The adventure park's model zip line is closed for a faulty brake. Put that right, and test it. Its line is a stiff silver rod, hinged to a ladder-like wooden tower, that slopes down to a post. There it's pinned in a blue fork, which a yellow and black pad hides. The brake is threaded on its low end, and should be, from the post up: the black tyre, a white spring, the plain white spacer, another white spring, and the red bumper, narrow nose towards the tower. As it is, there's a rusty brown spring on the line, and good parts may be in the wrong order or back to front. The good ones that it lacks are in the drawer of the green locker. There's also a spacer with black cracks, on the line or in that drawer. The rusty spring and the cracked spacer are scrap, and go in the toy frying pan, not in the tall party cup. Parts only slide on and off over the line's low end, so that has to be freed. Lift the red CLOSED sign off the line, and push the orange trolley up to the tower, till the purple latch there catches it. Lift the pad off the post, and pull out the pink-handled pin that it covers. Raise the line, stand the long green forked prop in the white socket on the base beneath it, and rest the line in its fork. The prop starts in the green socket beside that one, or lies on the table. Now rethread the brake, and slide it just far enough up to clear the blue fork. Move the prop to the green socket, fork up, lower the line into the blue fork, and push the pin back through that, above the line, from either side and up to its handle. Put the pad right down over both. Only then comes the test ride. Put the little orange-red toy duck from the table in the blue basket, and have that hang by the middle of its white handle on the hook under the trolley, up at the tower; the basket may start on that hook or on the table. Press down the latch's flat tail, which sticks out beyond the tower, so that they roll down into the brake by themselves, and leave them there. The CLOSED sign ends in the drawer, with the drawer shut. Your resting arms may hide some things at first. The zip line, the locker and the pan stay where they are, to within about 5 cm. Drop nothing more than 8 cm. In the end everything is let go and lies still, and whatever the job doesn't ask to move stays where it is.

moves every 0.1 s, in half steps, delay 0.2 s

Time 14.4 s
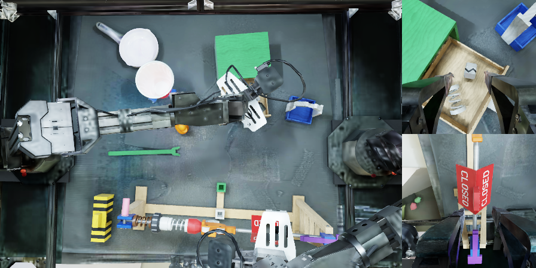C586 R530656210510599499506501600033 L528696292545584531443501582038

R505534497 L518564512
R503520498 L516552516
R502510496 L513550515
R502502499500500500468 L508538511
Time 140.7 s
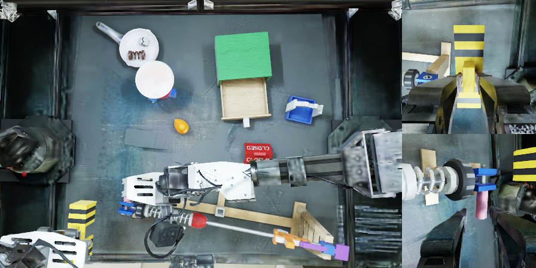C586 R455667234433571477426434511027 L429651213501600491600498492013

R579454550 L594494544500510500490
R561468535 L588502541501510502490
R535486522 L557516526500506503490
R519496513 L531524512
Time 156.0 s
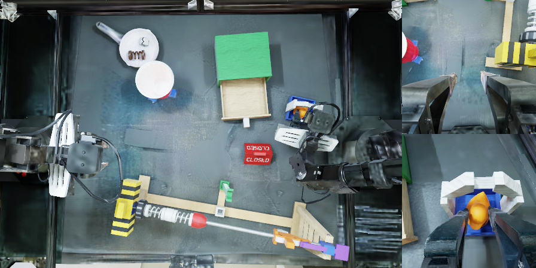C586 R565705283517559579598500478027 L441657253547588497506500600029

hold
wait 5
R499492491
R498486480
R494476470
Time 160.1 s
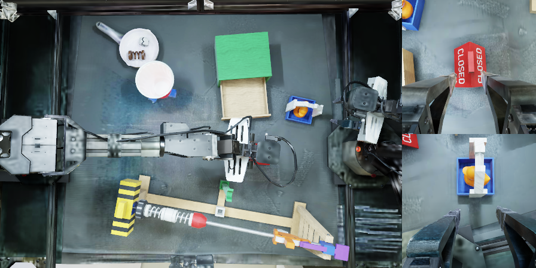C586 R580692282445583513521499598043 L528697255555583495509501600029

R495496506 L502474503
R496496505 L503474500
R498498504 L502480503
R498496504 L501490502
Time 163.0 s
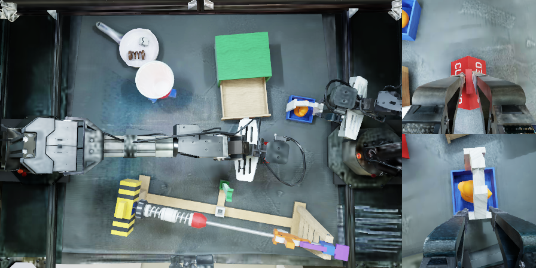C586 R573700285443581514523499597024 L535702255558581495508500600007

R500502497 L497510495
L497508495
R500502497 L497508495
L498506497
L496508498
L497508495
L498506497
L497508495
L498508497
L497508495
R500504497 L496506498
R500502497 L497508495
L497508495
R500502497 L497488500
L497464502
R496484491 L496428515
R491464484 L498392526
R483458468500474497490 L496384567500494493494
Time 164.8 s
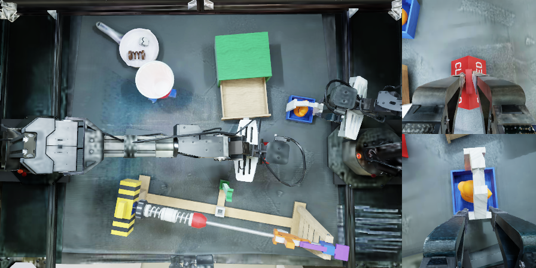C586 R573700284444582514523499597024 L533702254554584495508501600007

R476454463504452495490 L493384608501488487494
R476464458504438495490 L485410642501482487494
R474470457504432495490 L479436657502478489494
R474476457503432500490 L472452652501480492494
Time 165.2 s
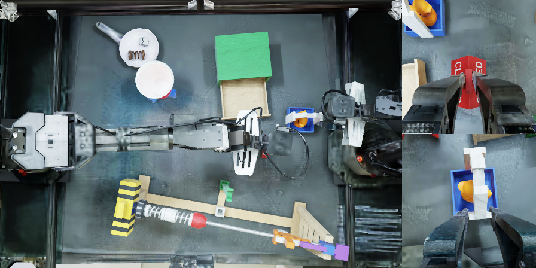C586 R570696277445583501504501600024 L532693262554584495507501600007

R473478455502430503490 L472454644502482489494
R471478452500432507490 L478484611502486489494
R469476449500432507490 L484516582503488490494
R465476439500432507490 L492526545501494492494
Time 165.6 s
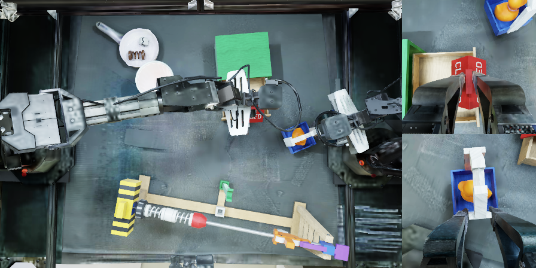C586 R566694266451584476457501590024 L527692288555583502495501600007

R460476433500430507490 L494532526501496494494
R453476420501430504490 L493532522
R449474411502430503490 L491534519
R449472406502434506490 L492528513
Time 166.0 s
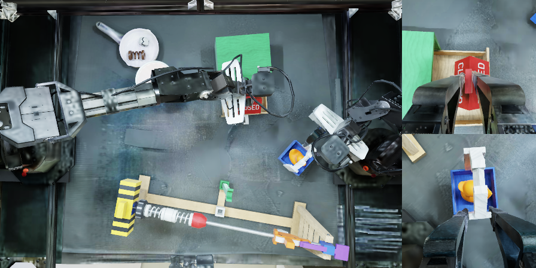C586 R562692253465583456423501563024 L527695292559580504492501600007

R447472408499440508490 L491522509
R452474414497456507490 L491520509501500504516
R458476420497468507490 L490518507502502503516
R465478427497484507490 L489514508502502503512
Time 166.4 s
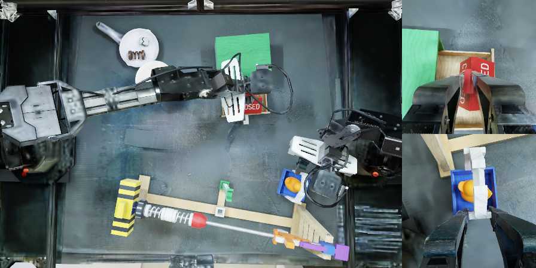C586 R555689236485583446404501529024 L527697293560580504491501600010

R468478434497494507490 L496494508
R472478439497500507490 L495492511
R472478439497500507490 L496492508
R472470446497502507490 L496494508
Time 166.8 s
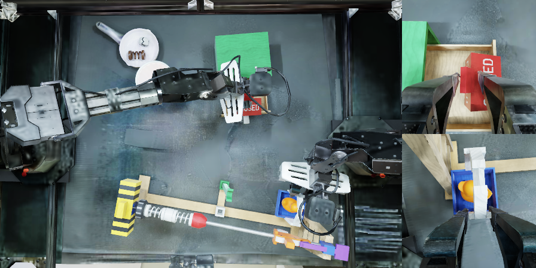C586 R553689225489582444402502522024 L526700292558581504493501600022

R472466454497502507490 L499494506
R473462462497502507490 L499492506
R475462468500500507490 L500492507
R477470482500502507490 L500492507
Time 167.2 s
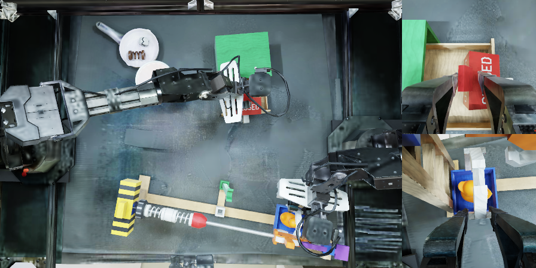C586 R550686216489582444402502522024 L526700292558581504493500600022

R481476491497502507490 L501492504
R483480497497502507490 L502496503
R482480498497502507490 L502494499
R483480500497502507490 L503494500
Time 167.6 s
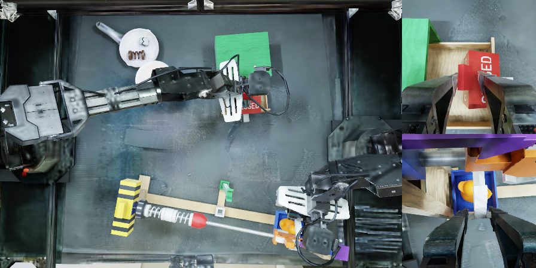C586 R550684213489582444402502521024 L525700293558581504493500600022

R482480498497502507490 L502496499
R487484499499502506490 L502494499
R491490501 L502494499
R496494501 L503496498
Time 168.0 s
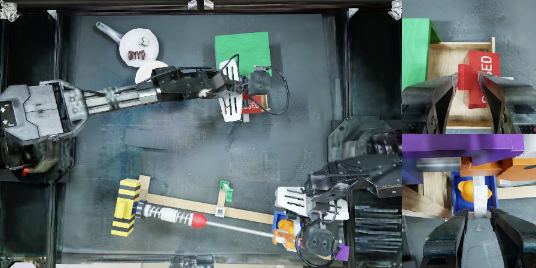C586 R548683213488582444402500521024 L525700293558581504493500600022

R496496501
L502496499
L502498496
L503496498
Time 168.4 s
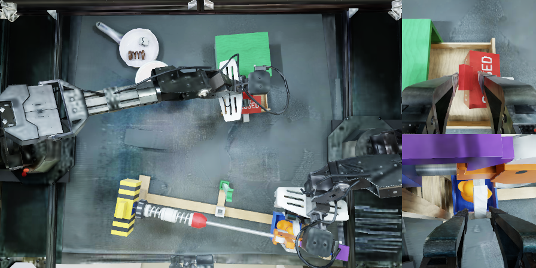C586 R548682213487582444402499522024 L525700293558581504493500600022

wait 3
R495500503497500500490 L501494502
R489500505 L500488507
R485500503 L500488507
R484504502 L502488506
R484504502 L503492505500500500488
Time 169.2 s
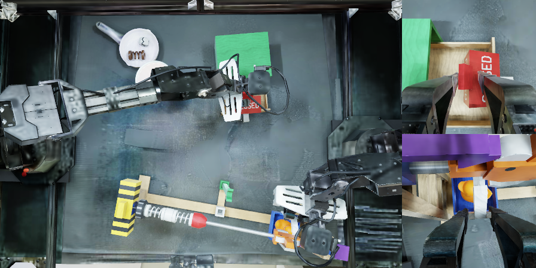C586 R546682214486581443403499523024 L525699293558582504493500600022

R482504503 L504492502500500500488
R484504502 L503494505500500500493
R482504503 L502498503
R486506500 L501490502
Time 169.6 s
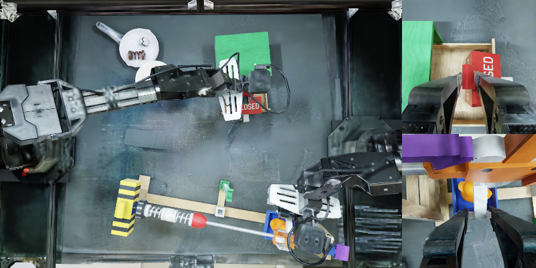C586 R543682214486581443403499523024 L525698294558582504493500600012

R488510501 L500482500
R493516500 L500472500500498500495
R494518499 L500462500500498497495
R497520500 L502460499500500497491
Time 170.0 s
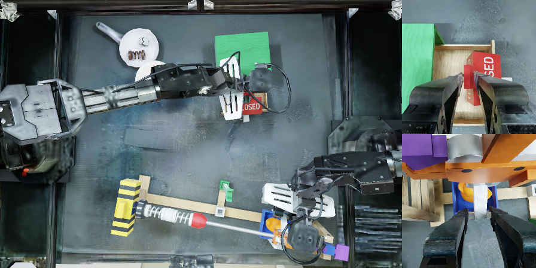C586 R541682215486581443403499523024 L525697294557582504493500600010

R500520500 L503458498499500498492
R504518499 L502472499500500500492
R506514501 L502482499
R510512500 L500490497
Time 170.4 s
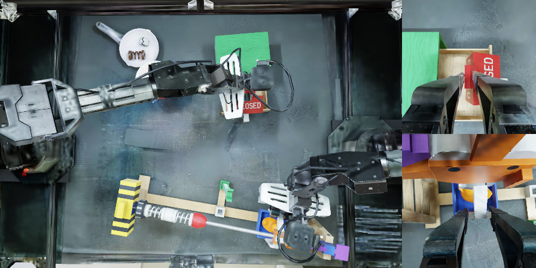C586 R539684215485581443403498523024 L525692294558582504493500600008

R510512500 L502492499
R509510499 L500492497
R510512500 L500494500
R507508500 L500496500
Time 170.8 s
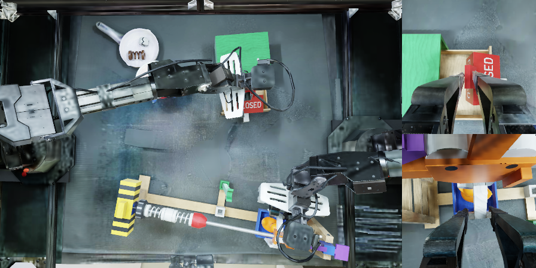C586 R539684215485581443403498523024 L525690294558582504493500600008

R506506501
hold
hold
hold
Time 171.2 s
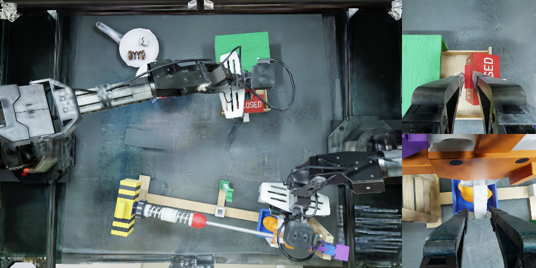C586 R540685215486581443403499522024 L525690294558581504492500600008

hold
R498500501500500500518 L500500500510500500493
R500500500500500500518 L500500503518498502493
R500500500500500500515 L500502500528500505493
L497506492532502507493
L495508493533502509493
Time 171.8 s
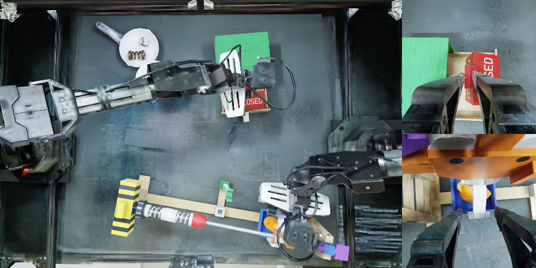C586 R540686215486581443403499523040 L526688296558581513490491599008

L495508496536502509493
R502488510 L494508499534502510493
R507478524 L493512500535502512493
R509458537 L492522499530502511493
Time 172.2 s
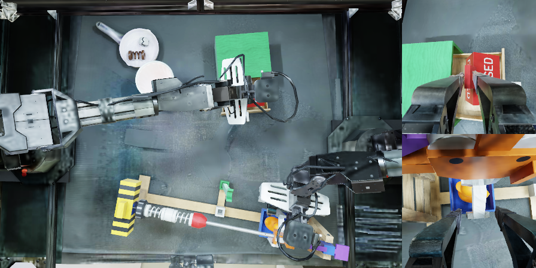C586 R540686215487581443403500522040 L526687296555578529490472595008

R508442546 L493534497525502512493
R515412548504502502500 L492554499515500511493
R525388549506506501500 L490572497507500510493
R543374519521524492486 L490576497501502509493
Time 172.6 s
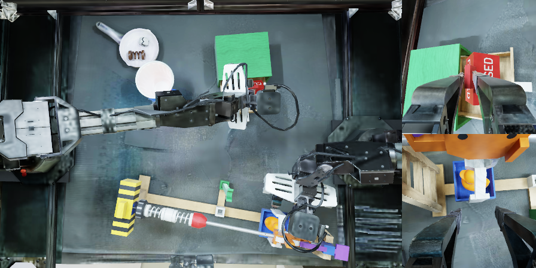C586 R542680221488581443403501523040 L526686297554574539490459591008

R557374494535542483486 L492572496501502509493
R566380461541548486478 L492566496501502509493
R570388450544548489485 L490560497500500510493
R562416429532534497487 L490554497500500510493
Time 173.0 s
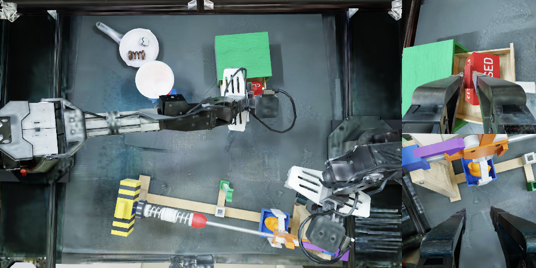C586 R552658223487591461412508547021 L526692297554574541491457590008

R557442414521520502494 L490544497500500507493
R541474410511508505490 L490540497500500507493
R535494411503500505494 L490536497500502507493
R517510441 L489538495499502508493
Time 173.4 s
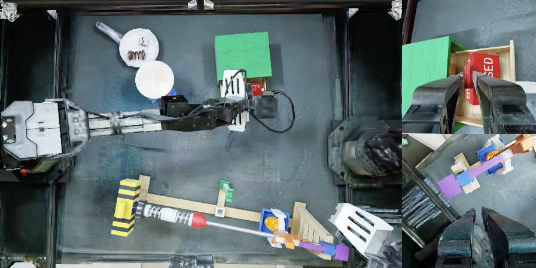C586 R564648210486597479422503562000 L526694297554574541490457590008

R503518469 L490536497500502507493
R495514489 L493530497500500507493
R495506496 L494522499502500506493
R496502498 L496506498
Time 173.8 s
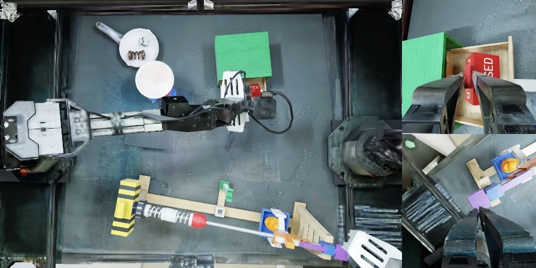C586 R567651203486597479421502561000 L526698297552575540492457590008

L498506497
R496498498 L499504498
R498498497
R498498497 L499504498
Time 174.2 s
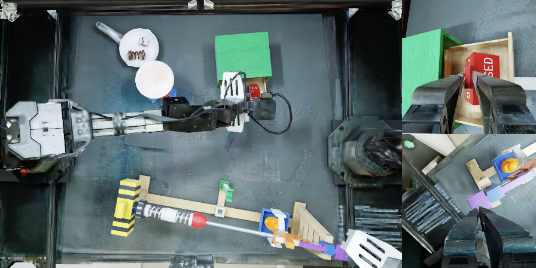C586 R567651203485597479421502561000 L525698297552575541492457590008

L499504498
L499504498
L500504497
hold
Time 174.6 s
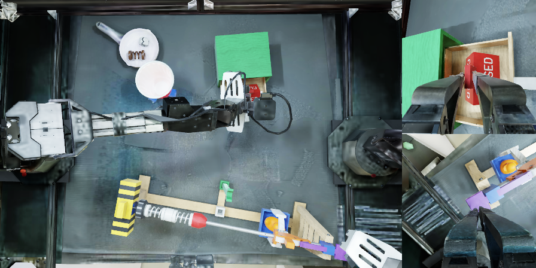C586 R566651203485597479421501562000 L525698297552575541492457590008

R499512498 L499502498498500501514
R498526497 L500502497500502500514
R500528497 L502502499500502500511
R502526499 L501492502
R500522500 L502474499
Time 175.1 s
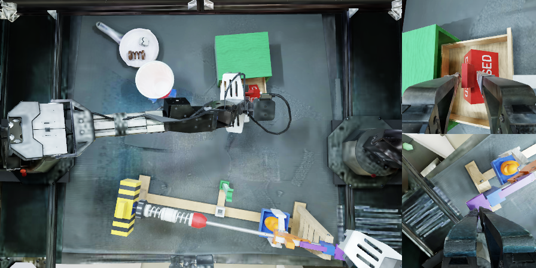C586 R566654202484596478421501562000 L525700296550576541492457590020

R501520502 L502458499
R501512502 L503438490495500496500
R501508502 L508418480493500493500
R501504502 L510422444478498489490
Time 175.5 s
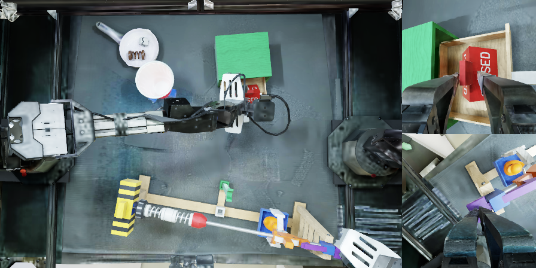C586 R566657202484596478421501562000 L524700296548578540495458590021

L508440411465498488490
L510472390469500490490
L514486388479500491495
L511514404490500493491
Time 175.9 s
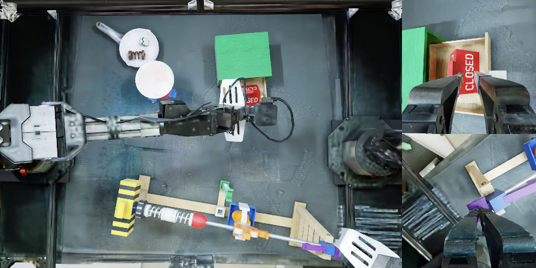C586 R566657202484596479421501562000 L524695283549582528493472596009

L507534424497502495495
L503552463
L501564494
L500558510
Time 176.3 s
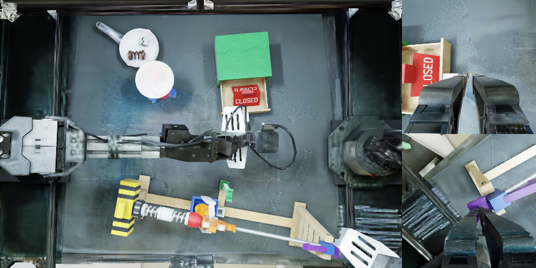C586 R566657202484596479421501562000 L526700268552582523493477597000

L499548513
L500524514
L502510516
L499502513
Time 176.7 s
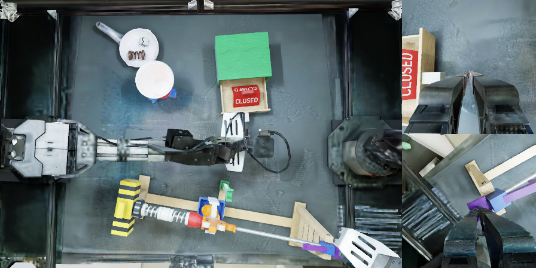C586 R566657202484596479421501562000 L526709268552582523494477597000

L499498513
L501498512
L501498512
L500498510
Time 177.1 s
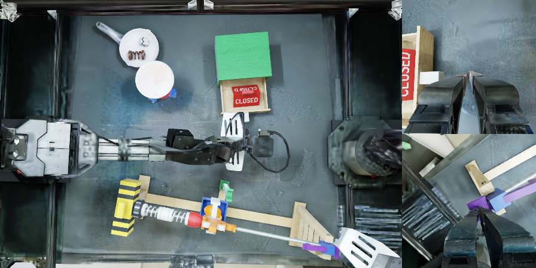C586 R566657202484596479421501562000 L526709268552582523494477597000

L500498507
L501498504
hold
hold
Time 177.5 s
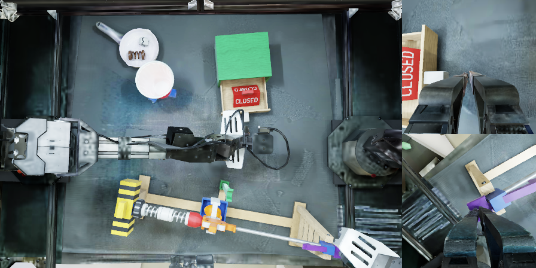C586 R566657202484596479421501562000 L526709270552582524493477597000

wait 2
R498480501 L501498512
R500462500 L499500520
R497438507500504500514 L501502536
R499422513498506501506 L501500546
R500432549498518501511 L499500554
